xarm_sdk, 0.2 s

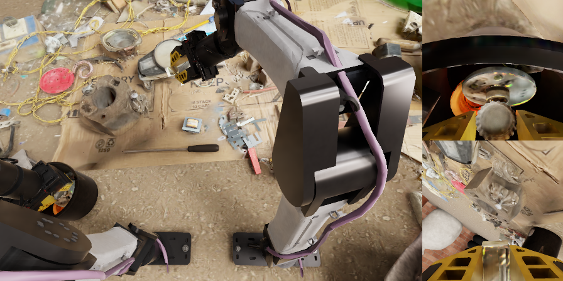R 388 80 178, 8 78 -63, -76 -35 -54, 20. L 118 361 74, 0 1 -100, 76 -65 -1, 31. Camera 38 -9 573, 39 2 -92, 1 -100 -2
right.set_servo_cartesian([387.7, 79.5, 177.9, -139.1, 34.1, -39.1])
right.set_gripper_position(179)
left.set_servo_cartesian([118.1, 360.7, 73.9, -179.7, -0.2, 49.7])
left.set_gripper_position(279)

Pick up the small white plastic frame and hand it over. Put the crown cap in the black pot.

right.set_servo_cartesian([382.8, 83.7, 191.3, -136.4, 33.9, -37.1])
right.set_gripper_position(125)
left.set_servo_cartesian([118.8, 361.3, 72.7, -180.2, -0.7, 50.3])
left.set_gripper_position(225)
